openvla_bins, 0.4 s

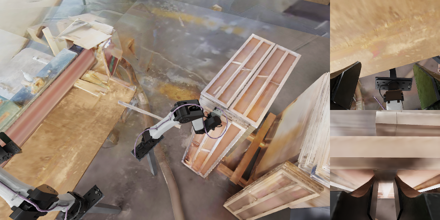R 335 81 1262, 54 -33 78, 79 51 -34, 24. L -653 202 752, -36 14 92, 69 -63 37, 87. Camera 1060, 0 -50 -86

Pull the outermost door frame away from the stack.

133 124 135 125 125 130 124 128 128 128 128 128 128 255
